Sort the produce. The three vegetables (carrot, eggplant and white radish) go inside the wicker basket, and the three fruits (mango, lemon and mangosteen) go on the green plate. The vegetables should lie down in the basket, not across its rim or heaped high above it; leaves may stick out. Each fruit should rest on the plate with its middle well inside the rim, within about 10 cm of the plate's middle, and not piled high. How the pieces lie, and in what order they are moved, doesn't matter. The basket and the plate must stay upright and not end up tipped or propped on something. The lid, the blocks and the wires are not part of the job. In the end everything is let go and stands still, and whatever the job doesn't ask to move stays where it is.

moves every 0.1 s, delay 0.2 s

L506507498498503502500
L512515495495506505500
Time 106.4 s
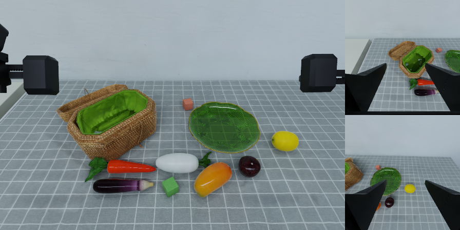C544 R577558336499562579600500502087 L426556332497565576600501502087

L524530490489514512477
L531539487484520517477
L537549484478527523476
L539552482474532527495
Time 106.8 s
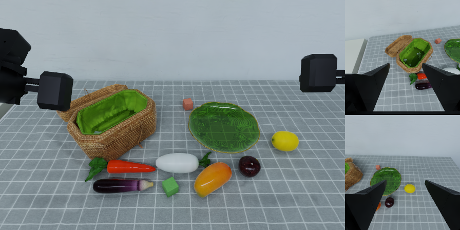C544 R577558336499562579600500502087 L433564329500572569599512488063

L540553481472537529491
L540552482471538530508
L540552482472539528500
L540552482472539526500
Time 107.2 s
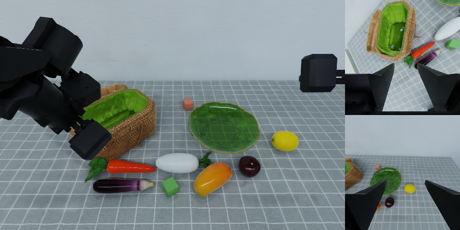C544 R577558336499562579600500502087 L449585322495592539572530438049

L537548483477535521500
L535545485481531518500
L526533489488521511500
L517523492492513507500
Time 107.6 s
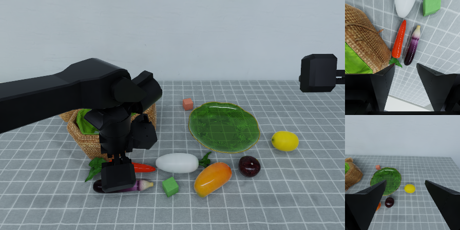C544 R577558336499562579600500502087 L464605315476596512521517404047

L508510497497505503500
L502503500
hold
hold
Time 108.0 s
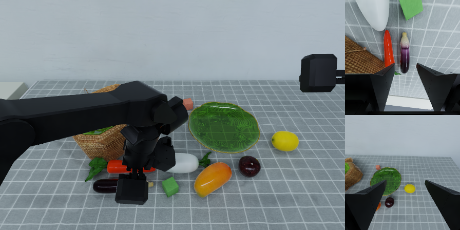C544 R577558336499562579600500502087 L471613312469595507504508400047

hold
hold
L497510500
L494519501500499500500
L491530502
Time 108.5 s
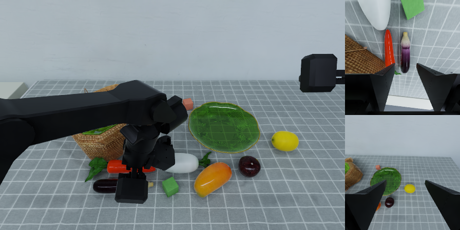C544 R577558336499562579600500502087 L470613312469595506505508400047

L490536503500501500500
L491531502
L494522501
L496514501
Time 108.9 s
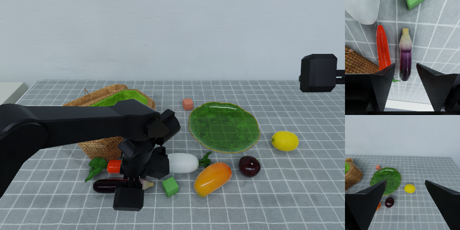C544 R577558336499562579600500502087 L467625313469595507504508400047

L497511501
L499505501501500500460
L499502500500500500460
L500500500500500500467
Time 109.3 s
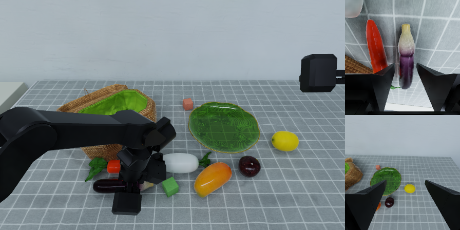C544 R577558336499562579600500502087 L465630313469595507504508400040

L500500500500500500473
L500500499500500500474
L500500500500500500474
hold
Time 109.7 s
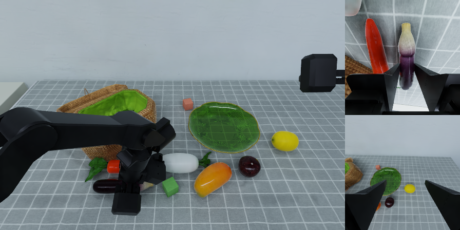C544 R577558336499562579600500502087 L465630313469595507504509400027

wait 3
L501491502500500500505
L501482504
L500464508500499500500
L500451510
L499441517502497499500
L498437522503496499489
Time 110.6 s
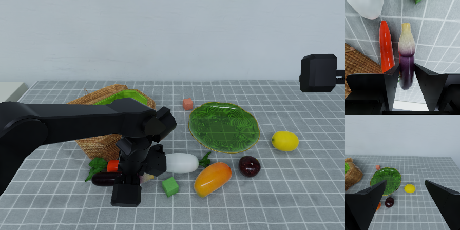C544 R577558336499562579600500502087 L465621315469595507505509401024

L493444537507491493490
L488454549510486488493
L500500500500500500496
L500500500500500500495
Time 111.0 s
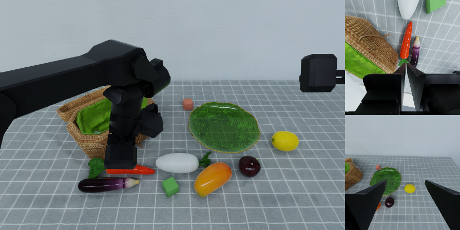C544 R577558336499562579600500502087 L463598327474596510515515402004

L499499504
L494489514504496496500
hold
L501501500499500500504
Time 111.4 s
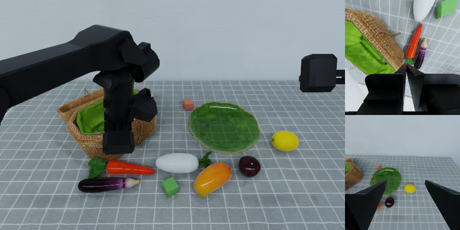C544 R577558336499562579600500502087 L462596330477596512519516403000

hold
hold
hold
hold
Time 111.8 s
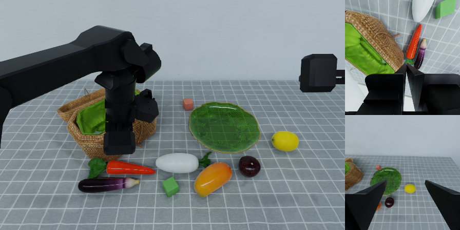C544 R577558336499562579600500502087 L463596330477597511518516403000

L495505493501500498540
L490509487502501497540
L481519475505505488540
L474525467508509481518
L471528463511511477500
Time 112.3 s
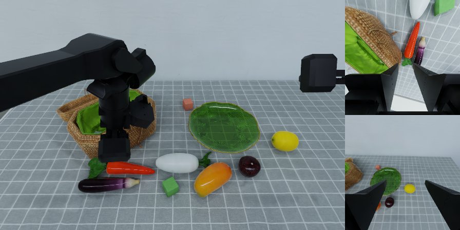C544 R577558336499562579600500502087 L459599326481597514518517403040

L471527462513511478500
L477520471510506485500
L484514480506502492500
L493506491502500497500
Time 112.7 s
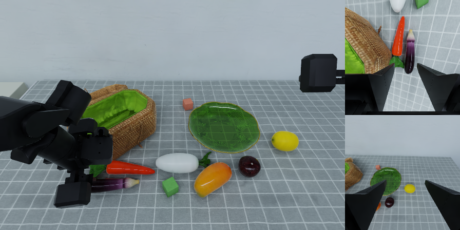C544 R577558336499562579600500502087 L448609312512595528512526404050

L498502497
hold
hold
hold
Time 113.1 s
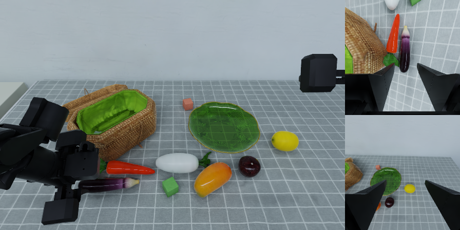C544 R577558336499562579600500502087 L445612308517594531512529405050

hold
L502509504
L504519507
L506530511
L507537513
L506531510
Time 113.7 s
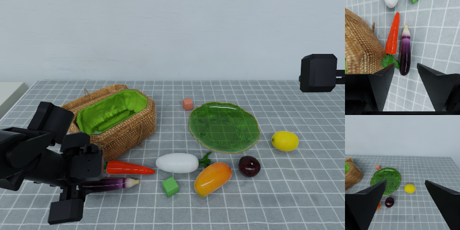C544 R577558336499562579600500502087 L447617310517594531512529405050

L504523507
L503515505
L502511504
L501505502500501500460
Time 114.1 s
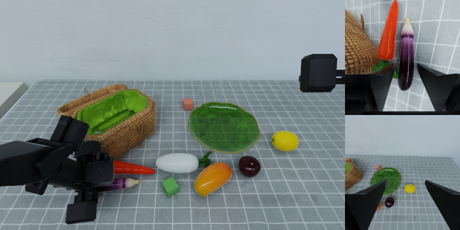C544 R577558336499562579600500502087 L449628313517594531512529405050

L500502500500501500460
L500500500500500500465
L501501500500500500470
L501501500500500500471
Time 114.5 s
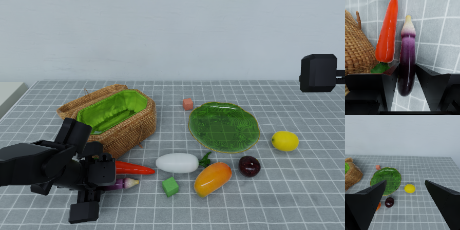C544 R577558336499562579600500502087 L449630314517594531512529405030

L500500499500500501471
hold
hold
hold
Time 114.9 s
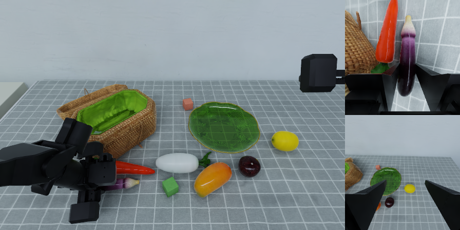C544 R577558336499562579600500502087 L449630314517594531512529405030

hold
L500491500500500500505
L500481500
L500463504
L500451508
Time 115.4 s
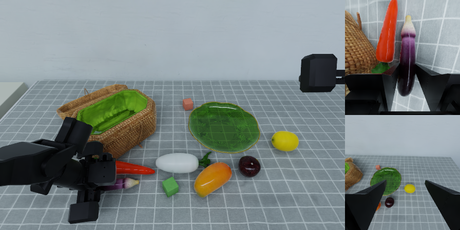C544 R577558336499562579600500502087 L449628314517594531512529405030

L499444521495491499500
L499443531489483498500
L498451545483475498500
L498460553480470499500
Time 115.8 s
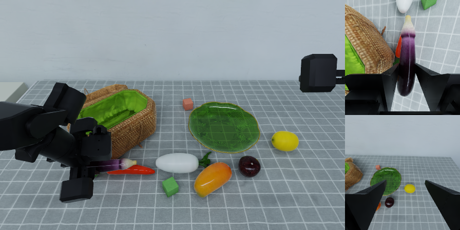C544 R577558336499562579600500502087 L449609320515595527519524405031

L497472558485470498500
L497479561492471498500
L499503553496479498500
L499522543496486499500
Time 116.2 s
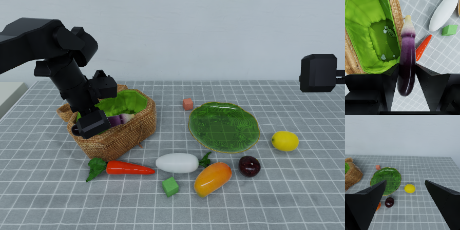C544 R577558336499562579600500502087 L448595341509599511556503417031

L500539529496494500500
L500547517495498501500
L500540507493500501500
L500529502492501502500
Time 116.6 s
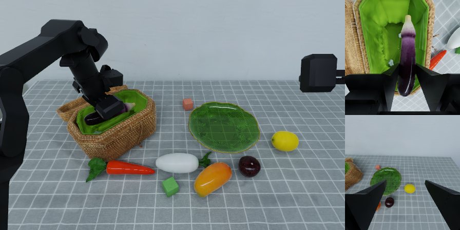C544 R577558336499562579600500502087 L448605356508599506569498428031

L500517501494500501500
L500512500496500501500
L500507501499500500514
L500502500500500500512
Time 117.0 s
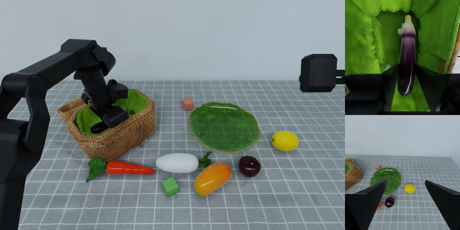C544 R577558336499562579600500502087 L448616357507600497569493428031

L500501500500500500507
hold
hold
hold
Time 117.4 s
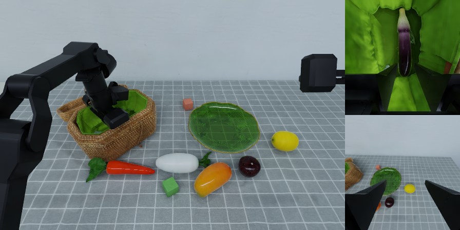C544 R577558336499562579600500502087 L448618357507600496569492428040

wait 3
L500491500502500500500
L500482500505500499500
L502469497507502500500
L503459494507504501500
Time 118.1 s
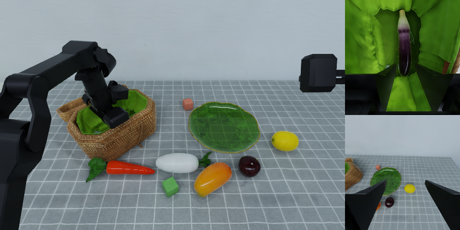C544 R577558336499562579600500502087 L448615357507600498569493428042

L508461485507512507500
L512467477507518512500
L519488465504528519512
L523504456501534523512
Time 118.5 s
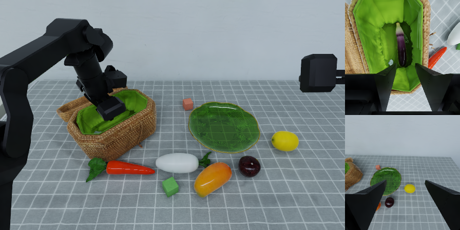C544 R577558336499562579600500502087 L450601354502600507561504421042

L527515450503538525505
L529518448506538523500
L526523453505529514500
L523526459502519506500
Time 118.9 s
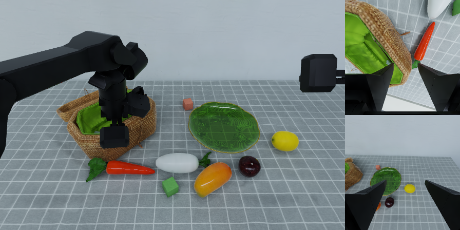C544 R577558336499562579600500502087 L460601336478596517513520403053

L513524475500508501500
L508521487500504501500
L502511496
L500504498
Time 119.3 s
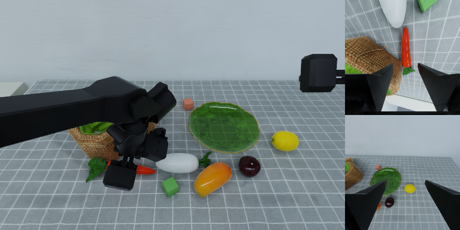C544 R577558336499562579600500502087 L467610322475593525487523403053

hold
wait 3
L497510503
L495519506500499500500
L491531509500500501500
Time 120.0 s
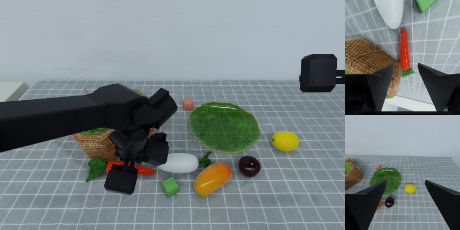C544 R577558336499562579600500502087 L468612322475593526487523404053

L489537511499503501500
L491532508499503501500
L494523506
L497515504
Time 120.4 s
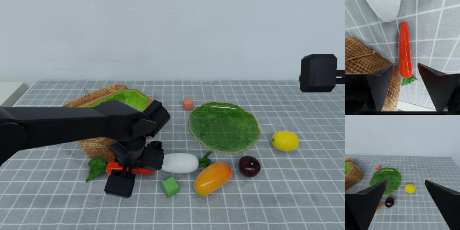C544 R577558336499562579600500502087 L464624325474593526485522404053

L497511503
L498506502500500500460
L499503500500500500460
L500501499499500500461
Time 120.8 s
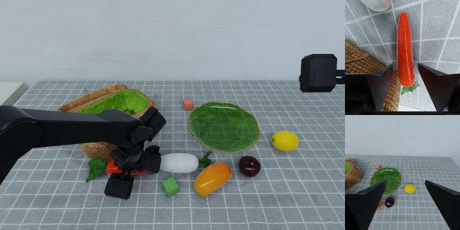C544 R577558336499562579600500502087 L462630326474593526485522404046

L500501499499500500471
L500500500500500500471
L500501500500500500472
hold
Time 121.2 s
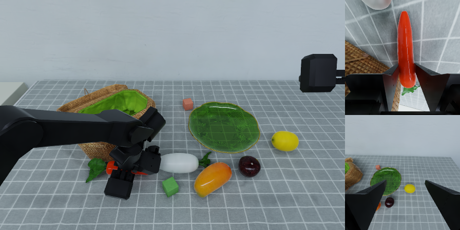C544 R577558336499562579600500502087 L462630326474593526485522404029

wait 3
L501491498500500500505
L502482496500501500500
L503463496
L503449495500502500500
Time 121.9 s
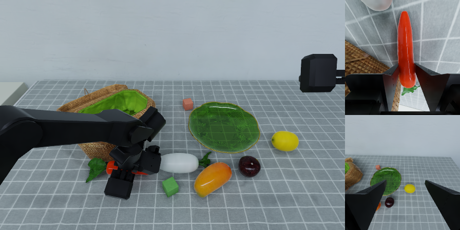C544 R577558336499562579600500502087 L462629326474593525484522404029

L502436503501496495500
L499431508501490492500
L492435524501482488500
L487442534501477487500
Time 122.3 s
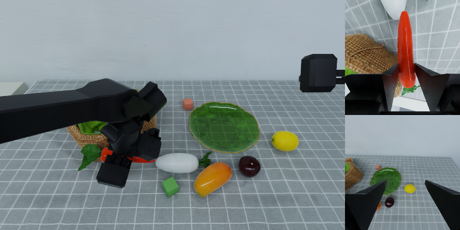C544 R577558336499562579600500502087 L463608326477594524487522403030

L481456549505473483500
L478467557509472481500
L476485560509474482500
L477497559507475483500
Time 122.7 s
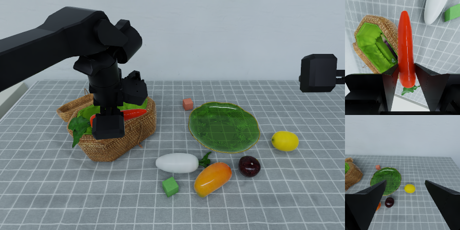C544 R577558336499562579600500502087 L458588341488597523524525406030

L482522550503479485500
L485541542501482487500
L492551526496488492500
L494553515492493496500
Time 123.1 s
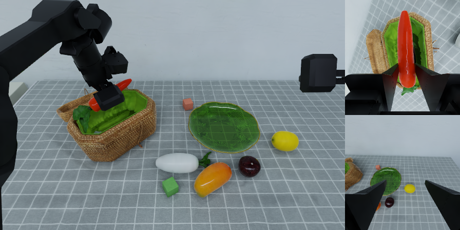C544 R577558336499562579600500502087 L449592363500596528559522422030

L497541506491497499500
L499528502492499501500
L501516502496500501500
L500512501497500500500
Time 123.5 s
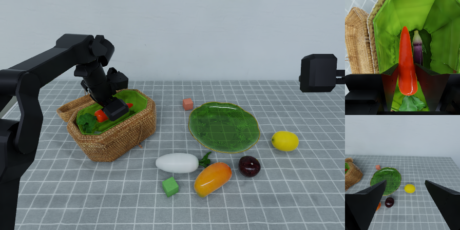C544 R577558336499562579600500502087 L447611368502598518567512426031

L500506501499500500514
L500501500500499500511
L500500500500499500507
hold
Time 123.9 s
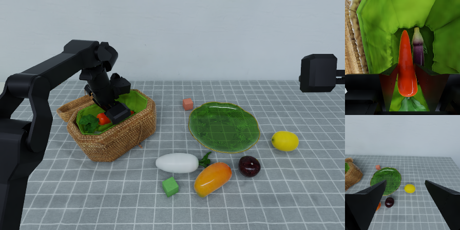C544 R577558336499562579600500502087 L447616368502599514566509426040

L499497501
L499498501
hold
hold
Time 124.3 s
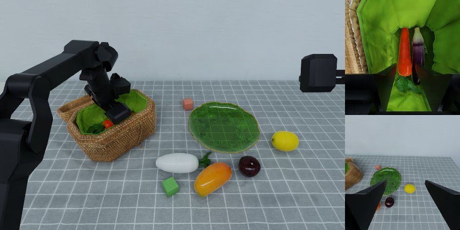C544 R577558336499562579600500502087 L447616368502599514567509426041

hold
L501491500502501500500
L501483500504501500500
L507467495506502499500
L512457490507503498500
L528463478503509499517
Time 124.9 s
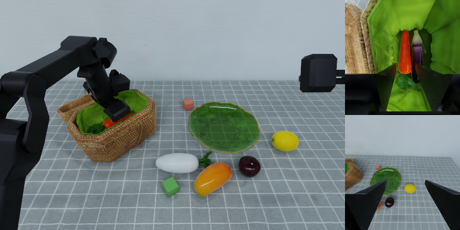C544 R577558336499562579600500502087 L447611368502598517567511426041

L541473469499514500517
L552490462494520501528
L555500460492522501519
L555507459491523501510
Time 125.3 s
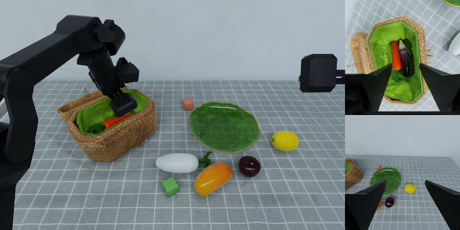C544 R577558336499562579600500502087 L460598359506598520555513418065

L555508459492523501500
L554512460493522502500
L553517460493522503500
L546524466495518502500
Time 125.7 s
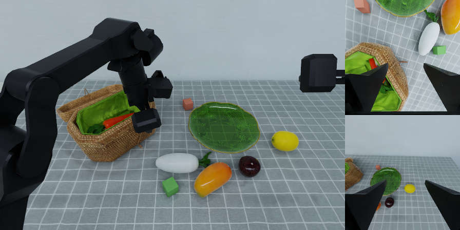C544 R577558336499562579600500502087 L482599343509599506527504404079

L540529472497514502500
L524529483498507501500
L511525493499503501500
L502514499
